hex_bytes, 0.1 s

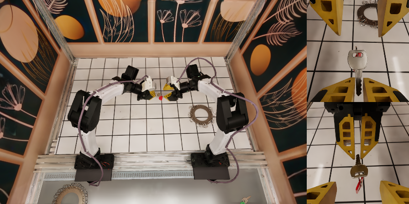R 79 798 495, -88 48 -2, -1 1 100, 45. L 13 820 493, 82 57 0, 2 -2 -100, 5. Camera 957, 1 88 48, 100 -2 0

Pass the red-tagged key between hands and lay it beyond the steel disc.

7F980580C800800800877800800800800800800FFF
